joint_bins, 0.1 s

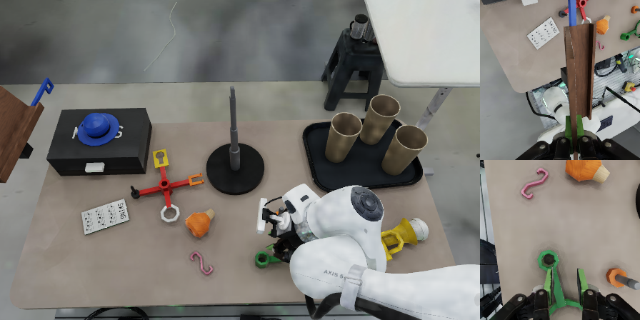R joints 39 -23 5 -160 35 156 -66, 316 -89 101, 13 42 -90, 98 -16 7, 33. L joints 30 13 -8 -54 -19 43 21, 435 502 471, -30 -39 -87, -9 -90 44, 6. Camera -1 -8 982, 54 0 -84, -2 -100 -1

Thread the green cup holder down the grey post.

130 124 116 125 131 121 108 99 128 128 128 128 128 128 128 0
